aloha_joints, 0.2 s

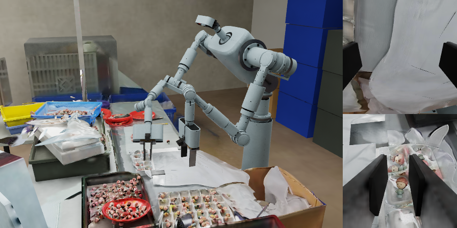R joints -4 110 -143 39 -132 39 -37, 592 206 67, 23 68 -69, 95 -32 0, 23. L joints -156 -89 102 -113 -7 132 -17, 456 407 134, 1 -1 -100, 1 -100 1, 88. Camera 999 1680 857, -32 -88 -34, -94 34 0
[-2.724, -1.554, 1.784, -1.973, -0.128, 2.297, -0.290, 1.00, -0.062, 1.918, -2.504, 0.675, -2.304, 0.675, -0.641, 0.26]

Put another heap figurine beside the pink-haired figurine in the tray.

[-2.724, -1.554, 1.784, -1.973, -0.128, 2.297, -0.290, 1.00, -0.051, 1.909, -2.518, 0.704, -2.319, 0.697, -0.603, 0.26]
